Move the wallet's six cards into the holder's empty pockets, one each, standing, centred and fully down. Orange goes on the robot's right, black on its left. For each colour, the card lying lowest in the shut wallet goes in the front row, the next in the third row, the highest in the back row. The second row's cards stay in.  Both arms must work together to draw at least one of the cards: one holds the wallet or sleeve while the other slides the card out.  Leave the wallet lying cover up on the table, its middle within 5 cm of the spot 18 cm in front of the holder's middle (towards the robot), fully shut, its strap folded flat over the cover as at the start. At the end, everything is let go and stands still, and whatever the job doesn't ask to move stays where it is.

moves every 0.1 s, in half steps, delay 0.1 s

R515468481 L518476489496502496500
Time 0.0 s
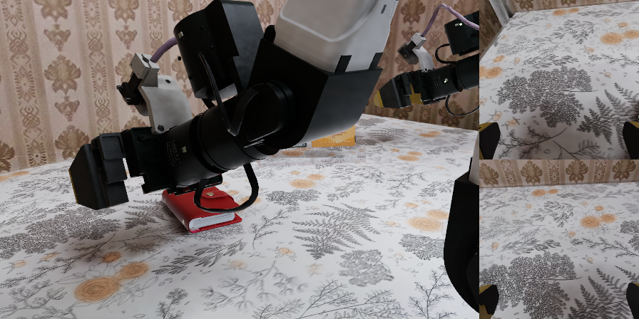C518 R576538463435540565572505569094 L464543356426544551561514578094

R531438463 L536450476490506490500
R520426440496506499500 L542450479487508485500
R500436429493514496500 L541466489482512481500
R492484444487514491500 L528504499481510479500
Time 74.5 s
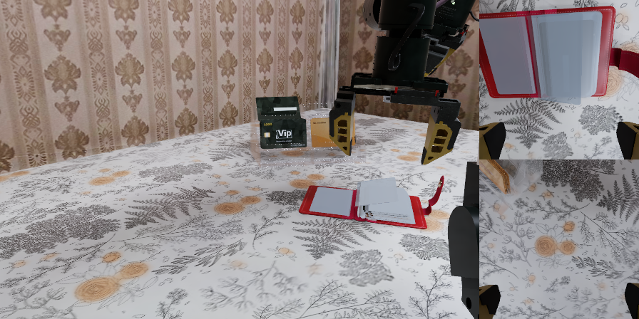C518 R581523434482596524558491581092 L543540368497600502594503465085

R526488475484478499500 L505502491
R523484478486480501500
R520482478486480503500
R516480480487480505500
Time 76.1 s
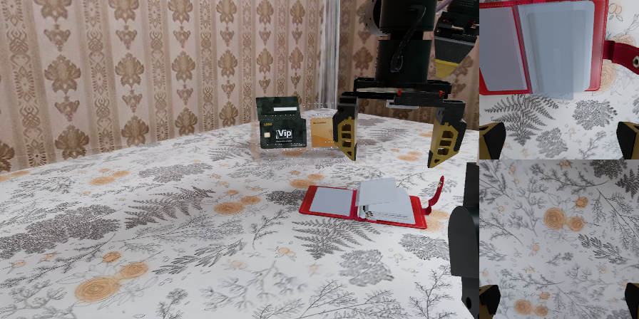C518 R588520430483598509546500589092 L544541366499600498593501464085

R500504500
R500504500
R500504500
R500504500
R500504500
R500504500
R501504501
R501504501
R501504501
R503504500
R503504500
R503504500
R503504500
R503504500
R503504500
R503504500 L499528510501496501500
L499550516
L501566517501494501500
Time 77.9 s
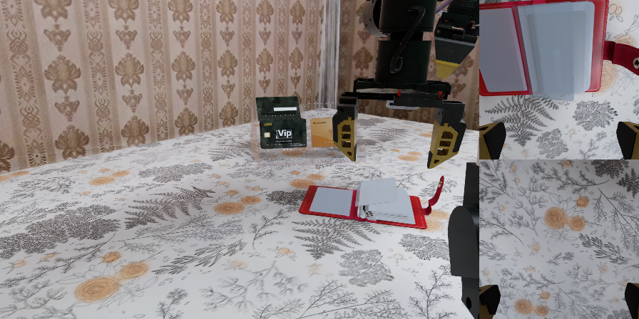C518 R588521430483598509546500589092 L544542367499600498593501464085

L499560510500494500500
L499552504500494500500
L499544507501492501500
L499542501501492501500
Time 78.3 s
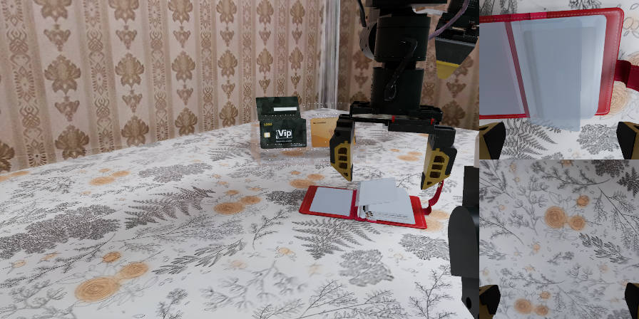C518 R588521430483598509546500589092 L544549369499600498593501464085

L499538499499492501500
L497534494499494501500
L497532494
L497532492
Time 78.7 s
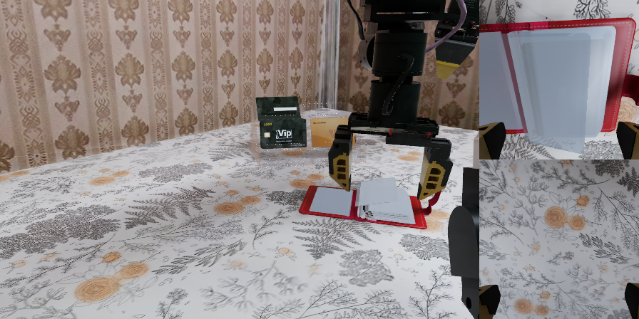C518 R588521430483598509546500589092 L544553371499600499594501465085

L497530489
L497524489
L497520489
L500516489499494501495
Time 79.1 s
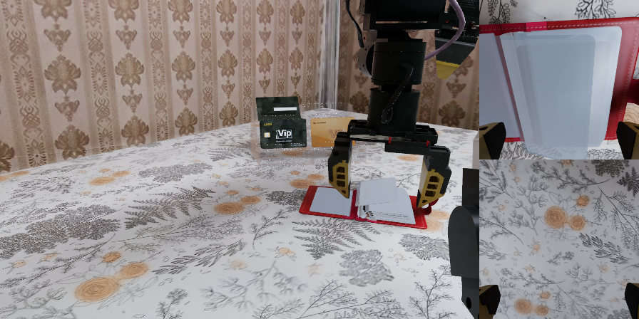C518 R588521430483598509546500589092 L544556371499600499594501465085

L501516487497494500495
L502516486497494500495
L505514486497496500495
L504514484496496502495
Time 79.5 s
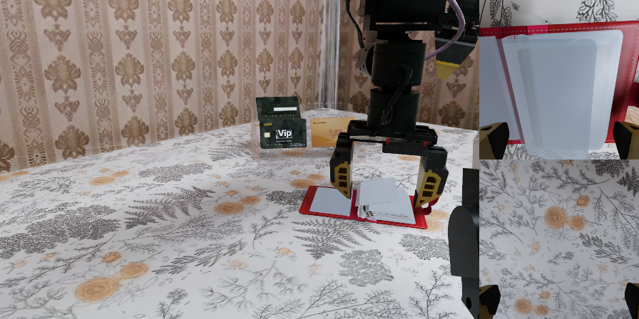C518 R588521430483598509546500589092 L544556371499600500594501466079

L504514484496496502495
L501512484496496502495
L498512485496494502495
L498514485496494502495
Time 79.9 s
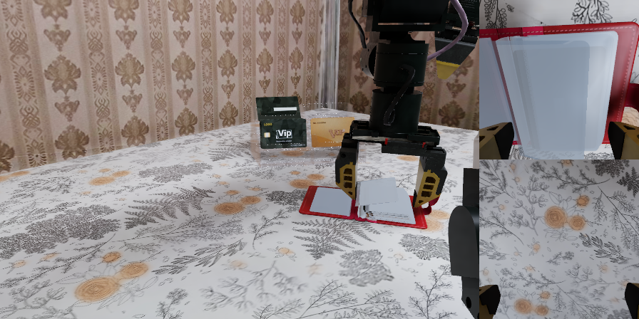C518 R588521430483598509546500589092 L545556371499600500594501465072

L498510487497496500495
L498506493499498501495
L500502500500498500495
L499500501501500501495
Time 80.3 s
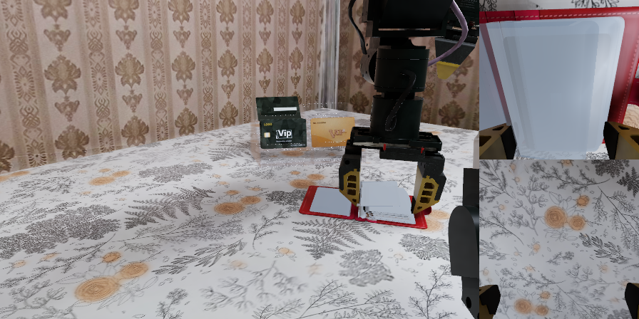C518 R588521430483598509546500589092 L545558369499600498595501467064

L500500500500500500495
L500500500500500500495
L499500501500500500495
L499500501500500500495
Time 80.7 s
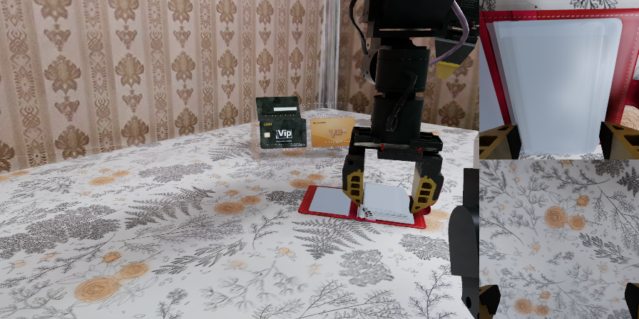C518 R588521430483598509546500589092 L545558369499600498595501468058

L499500501500500500495
L499500501500500500495
L499500501500500500509
hold
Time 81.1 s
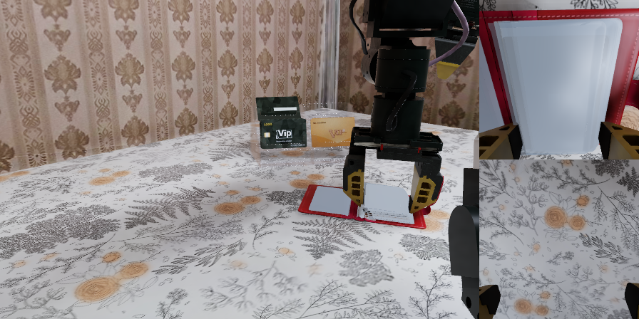C518 R588521430483598509546500589092 L545558369499600498595501468057

L500496500
L500492500
L500490500
L499486501
L511486500
L524486501500498500500
L537486499
L542486498501496499500
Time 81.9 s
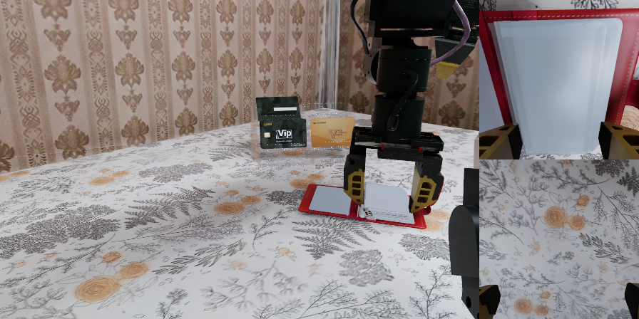C518 R588521430483598509546500589092 L545558369498600498595501468057

L537488499
L531488499500494497500
L530488500
L528488502
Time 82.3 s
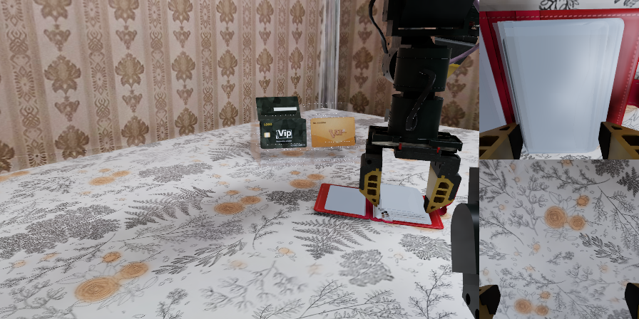C518 R588521430483598509546500589092 L550557369497600499595502469056

L526488502
L519488504
L514488505
L512492505
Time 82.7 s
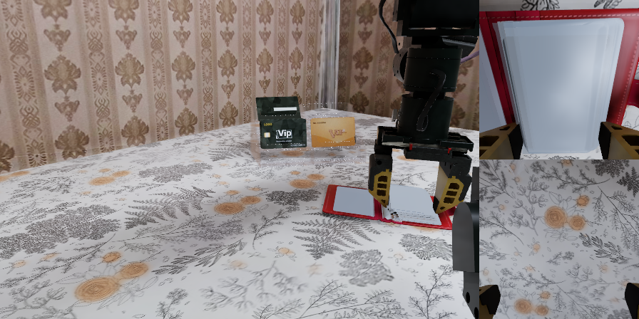C518 R588521430483598509546500589092 L553557368497600499595502470056

L509496505
L509498505
L510502504
L509502505
L509502505
L510502504
L510502504
L509502505
L509502505
L510502504
L510502504
L506500503
L504500501
L503502500
L501500501
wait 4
L500498500494498483490
L500494500490498469490
L500490503487500455495
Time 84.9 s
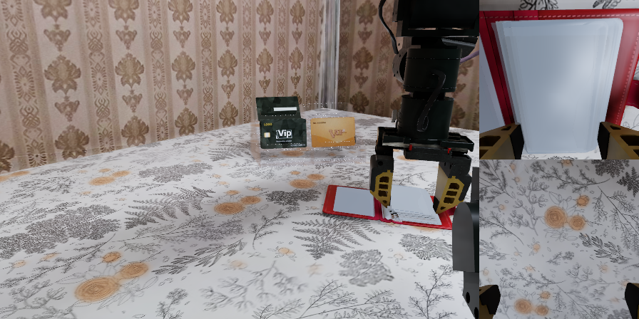C518 R588521430483598508546500589092 L553557368500600498596499471053

L496488504485500451500
L497488503485504451500
L496488502485504451500
L494488500485506451500
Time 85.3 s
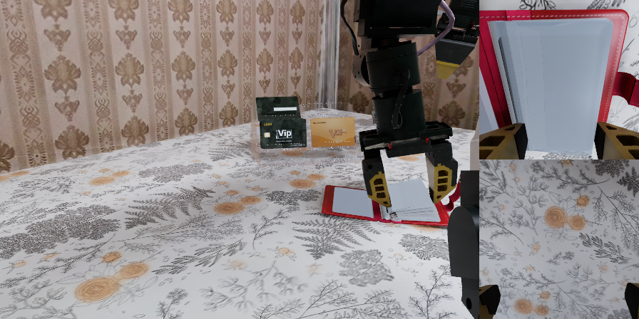C518 R588521430483598508546500589092 L553556368523597490593475475050

L493488502487506450500
L493486502487506450500
L493486502488504451500
L490486502490504449500
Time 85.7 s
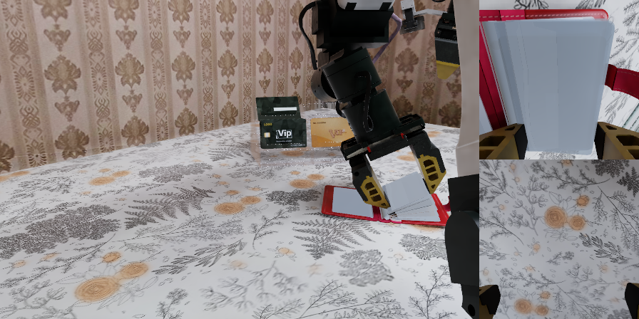C518 R588521430483598508546500589092 L552554369547587482584450478050

L490486502490504449500
L494486500494504465511
L499486499501504479511
L504484498502504489517
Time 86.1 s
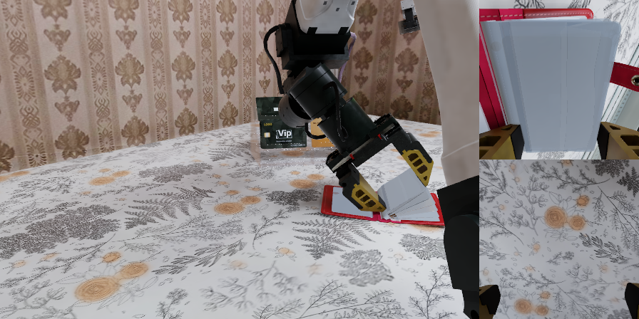C518 R588521430483598508546500589092 L551554369563574477572433482057

L508478497503502491511
L507480498503502491506
L503486497503502494500
L500466492507502510500
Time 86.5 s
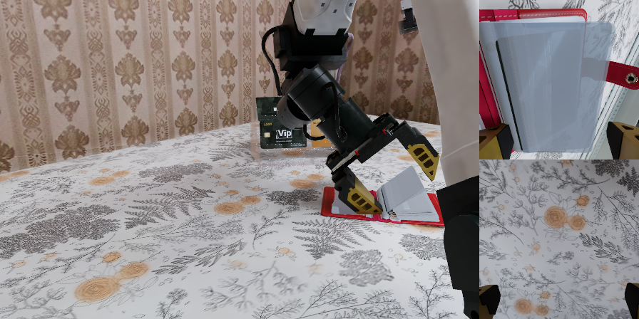C518 R588521430483598508546500589092 L551553369565572477570431482070

L497444486512504525500
L495428476520506540500
L496416472526508549500
L500432467530512553484
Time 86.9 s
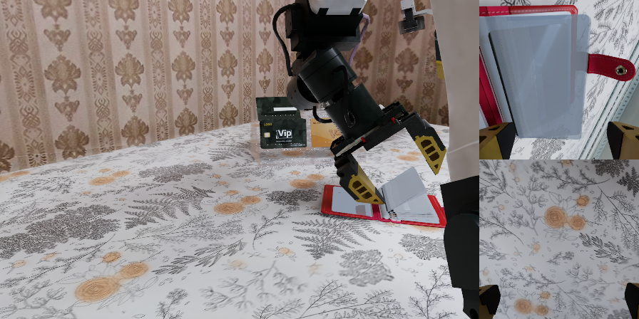C518 R588521430483598508546500589092 L552548368556581480577441476071

L502456466530514555484
L507484463533520558473
L509494467539524561481
R483520462485496505484 L509496476546528562472
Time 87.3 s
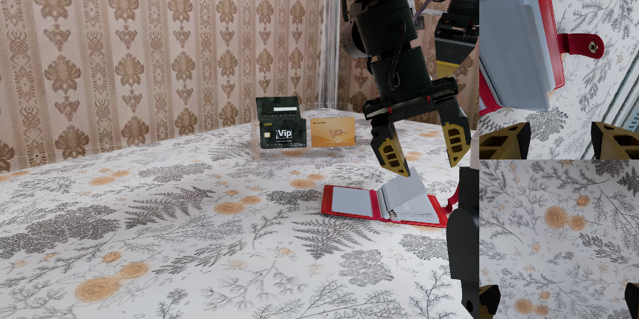C518 R588521430483598508546500589092 L555543362531594488585467459042

R468540426471492511484 L506494484552528562481
R455556396457490517472 L503496494556530560471
R440558379448488523480 L500498503559530560481
R430552378447490527471 L495500514557532556495
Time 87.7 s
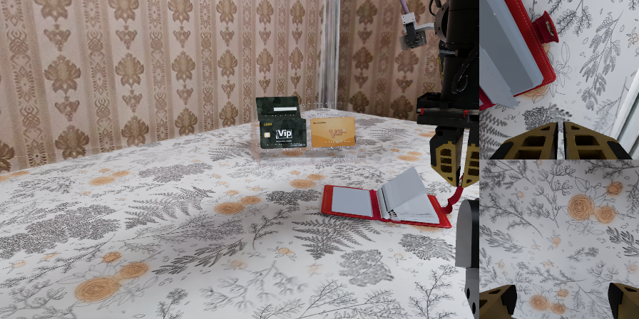C518 R587528420483598495543512589063 L561545355502600504578501438003

R425548378445490530481 L492500526557532550500
R423548377445490530471 L490502537558536546500
R422544376443490532480 L492502544558540543500
R420542374443490535470 L495500547557546542500
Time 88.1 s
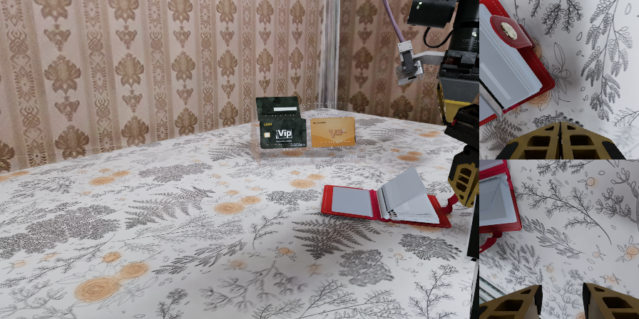C518 R580539402476592470537537585025 L562551354481595525560532426000

R420538374443490535480 L501496552558548540500
R433516410456494530494 L500482550548534528500
R446494450471498525500 L500472544536520517500
R458478477482500522500 L499464540527508506500
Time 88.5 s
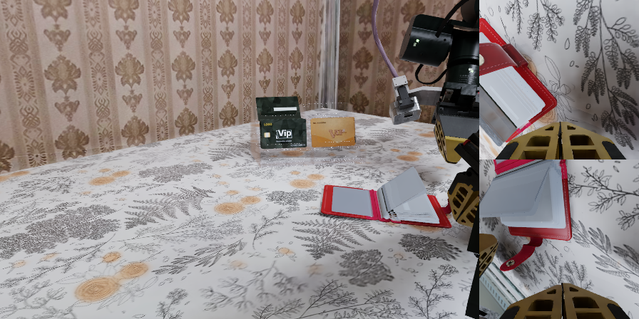C518 R574548387471582450530557576000 L562555356474585546535553423000

R471478484489498517500 L497468527520504505500
R483484486492498512500 L495474517516502504500
R487488488492498509500 L493476513513502504500
R493490490495498506500 L493480510511502502500
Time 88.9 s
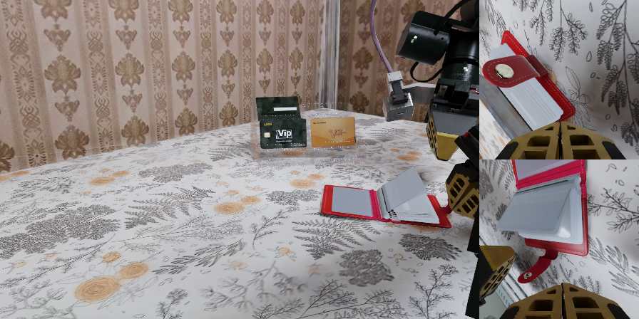C518 R570546386466578448528562574000 L562554359473582551533557425000

R497494494496498504500 L496484507507500501500
R500496497 L497492503
hold
hold
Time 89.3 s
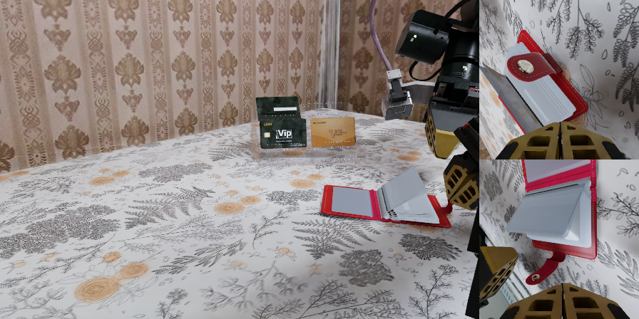C518 R569545385464576445526564572000 L562551361473579555531561428000

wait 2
L499514510499494499500
L495528520499490499500
L497538524499488499500
L497542524499486499500
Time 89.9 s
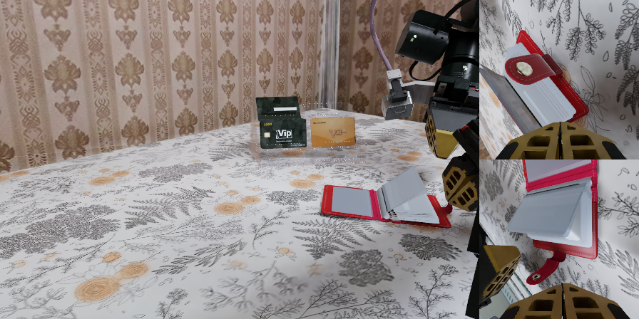C518 R569545384464575445526565572000 L561553361472579554532561428000

R494518492500496500500 L501534520503490497500
R487536485500494500500 L505526518504492496500
R481554477501492499500 L503524514504494496500
R479568472501490499500 L500530508503494497500
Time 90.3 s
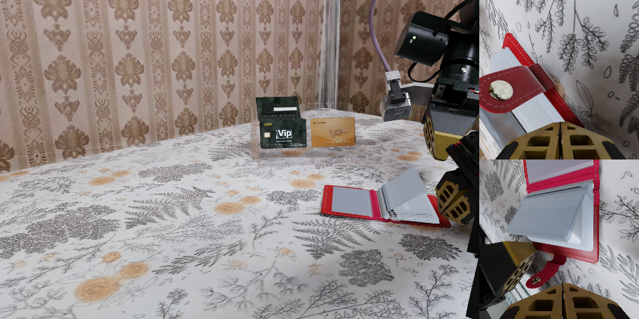C518 R568547383464575445524565572000 L561557363470579554533561428000

R482550481501494499500 L496528504501494499500
R484528494 L493524499499494499500
R475512504 L493518499497494500500
R465508508 L493516499497494500500
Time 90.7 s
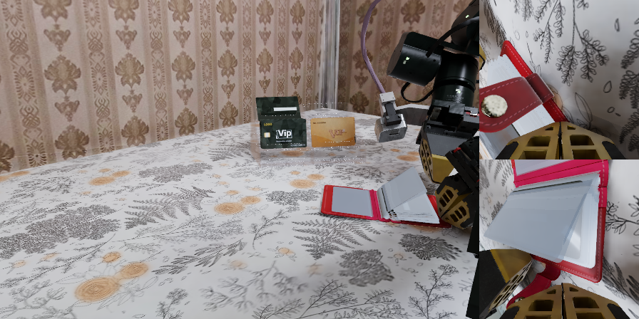C518 R567553380467575443522565573000 L562559364471578555534562429000

R457506512 L493518499497494500500
R445498515 L493518499497494500500
R448482515 L494514497
R459474511 L497508497
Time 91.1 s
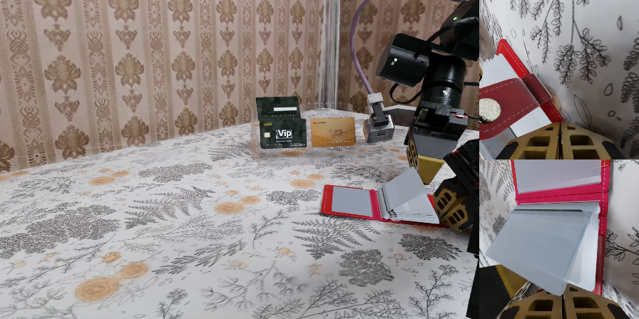C518 R561553381466575443521565573000 L562560364470579554535562430000

R459470511 L497508497
R457470514 L497508497
R448484517501500493500 L497508497
R446498520500500492500 L497508497
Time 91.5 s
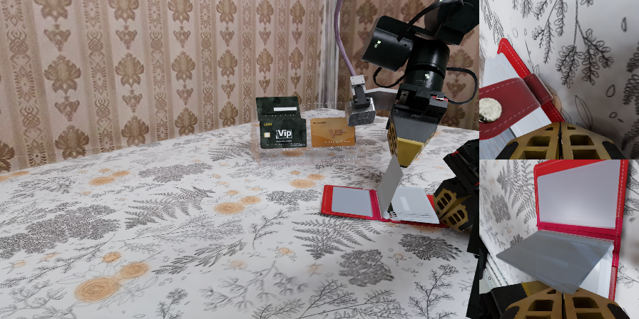C518 R554547383464574443519565573000 L562560364470578554536562430000

R447520522500500492500 L497508497
R447532522500500492500 L497508497
R453546519501498493500 L497508497
R454552517 L497508497
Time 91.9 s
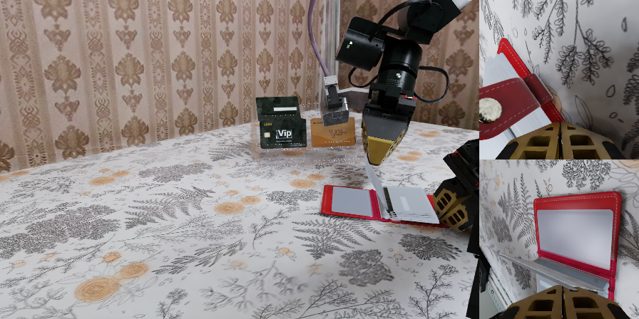C518 R545548385466575444522565573000 L562560364470578554536562430000

R465556514 L497508497
R474556514 L497508497
R479538511 L497508497
R479520511 L497508497
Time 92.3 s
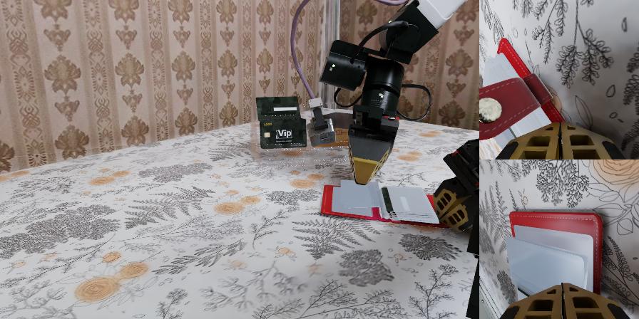C518 R542555386469576443524564573000 L562560364470578554536562430000

R488482508 L497508497
R492450506 L498508496
R494438500511498497514 L497508494
R497426494522496494510 L497508494
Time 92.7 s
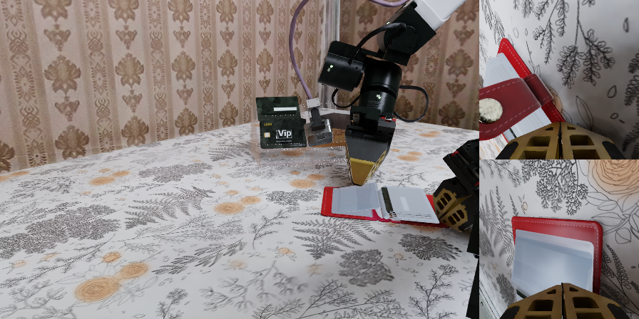C518 R541556386468576443523565573000 L561560364470578555536562431000

R501436490536496487528 L497508494
R506454484543494480519 L497508494
R516476482550496473531 L498508496
R522490488555498467521 L497508494
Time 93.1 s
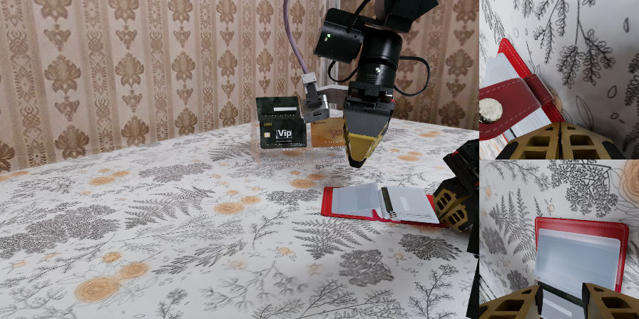C518 R539547384472582451522556580030 L561560365470578555536562431000

R525498493559502462532 L498508496
R527506498562502459521 L498508496
R530522503561504458532 L498508496
R536532509559506457521 L497508494
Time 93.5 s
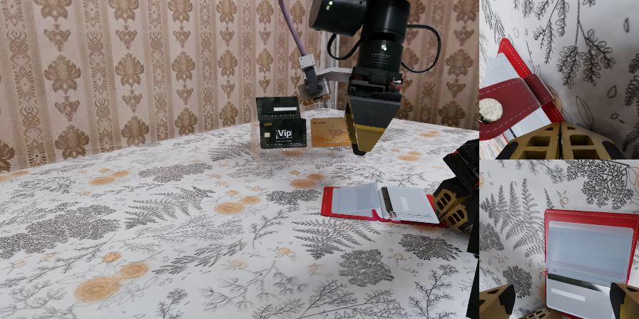C518 R538541377483595473522530593075 L561560365470578555536562431000

R542550514551506463514 L497508494
R542562517544506470500 L497508494
R535552521532506478500 L497508494
R526540524525506482500 L498508496
